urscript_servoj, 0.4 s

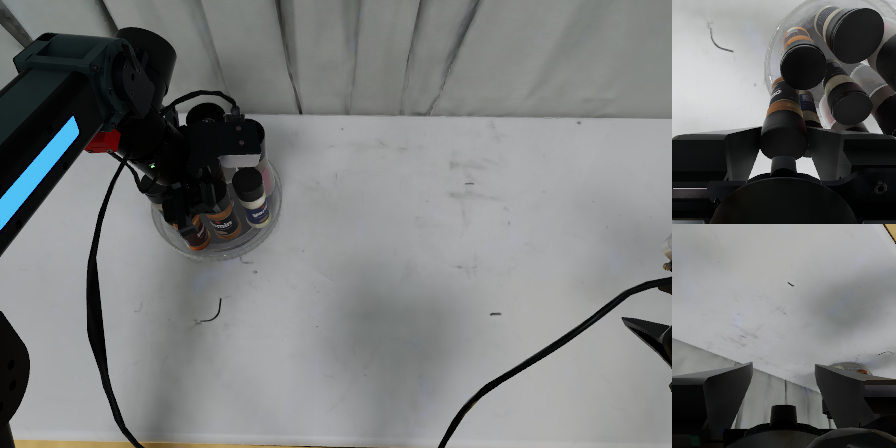R joints -25 81 63 -57 -32 -62, 299 -292 247, 42 38 -82, -66 75 0, 55. L joints -4 130 111 -65 15 69, 458 172 156, 6 -26 -96, 96 27 -1, 40. Camera 149 1 719, 44 2 -90, 3 -100 -1
servoj([-0.4406, 1.4102, 1.1001, -0.9923, -0.5515, -1.0867]) # right
rq_move(87) # right
servoj([-0.0747, 2.2757, 1.9293, -1.1334, 0.2597, 1.2083]) # left
rq_move(133) # left

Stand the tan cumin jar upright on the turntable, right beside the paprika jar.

rq_move(86) # right
servoj([-0.0753, 2.2783, 1.9231, -1.1249, 0.2464, 1.2000]) # left
rq_move(198) # left
